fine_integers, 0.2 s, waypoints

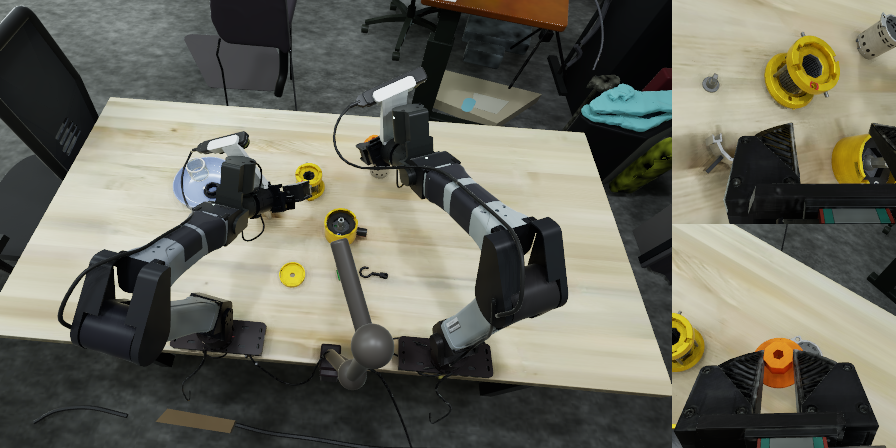R 441 -58 198, 76 34 -55, 51 -85 17, 27. L 338 131 113, 70 -42 -58, -13 -87 47, 74. Camera -170 -8 846, 50 3 -87, 9 -100 2
44077,-5751,19804,-25509,-8284,-14277,2662,33771,13059,11329,24201,923,10425,7400

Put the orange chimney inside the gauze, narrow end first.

42888,-1564,17042,-24518,-8579,-13626,2114,32808,12782,11296,23766,-952,11211,7378
